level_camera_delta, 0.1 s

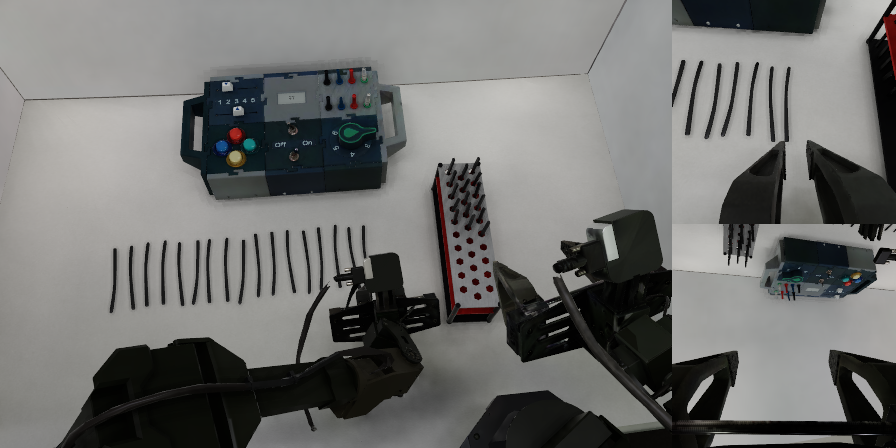R 188 545 218, -30 57 77, -94 -6 -32, 71. L 45 842 296, -8 67 74, 99 -2 12, 15. Camera 931, -2 90 43, 100 2 0

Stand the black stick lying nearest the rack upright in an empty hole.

R500500500 L492531521499499502501
